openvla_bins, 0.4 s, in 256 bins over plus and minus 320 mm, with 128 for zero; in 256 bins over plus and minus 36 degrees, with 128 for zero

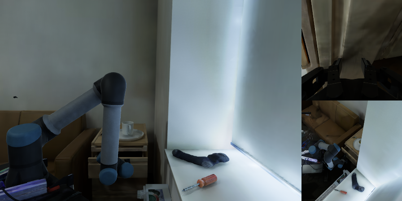R -258 433 1216, -47 26 84, 18 96 -20, 39. Camera 670, 2 -99 -13

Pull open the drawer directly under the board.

129 129 119 123 128 125 116
